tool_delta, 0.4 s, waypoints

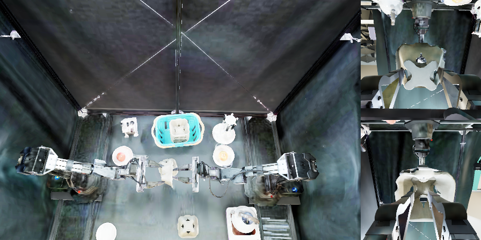R -4 998 226, -100 1 3, -3 1 -100, 23. L -57 997 222, 100 -2 -2, 2 2 100, 56. Camera 1254, 2 90 44, 100 -2 0

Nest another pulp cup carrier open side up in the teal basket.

R508505528499502501499 L510500499500502501465
